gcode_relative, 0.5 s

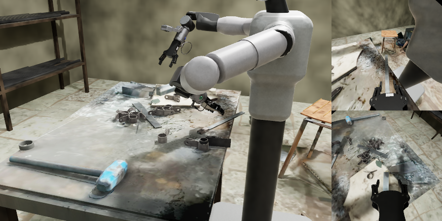R 525 -355 173, 30 58 -75, 89 -46 0, 70. L 200 -11 68, -37 -67 -64, -88 48 0, 42. Camera 37 1234 565, 27 -89 -37, -96 -29 -1

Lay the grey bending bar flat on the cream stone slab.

T1 G91 G1 X0.0 Y0.0 Z0.0 A0.0 B0.0 C0.0 S70.4
T2 G91 G1 X-2.1 Y-6.1 Z-19.6 A0.0 B-0.1 C0.1 S42.2
